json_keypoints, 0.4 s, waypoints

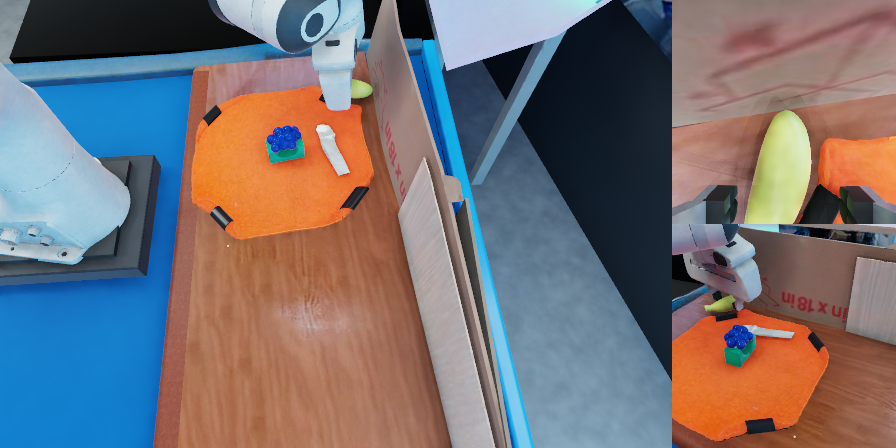R 431 222 28, 13 -1 -99, -13 -99 0, 57. Camera 367 -372 631, 4 46 -89, 100 -7 1
{"arm": {"points": [415.6, 223.5, 146.9, 436.5, 260.0, 28.2, 426.4, 183.9, 27.8]}}

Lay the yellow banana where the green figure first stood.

{"arm": {"points": [425.4, 227.1, 132.9, 446.8, 260.9, 13.9, 436.6, 188.0, 14.2]}}
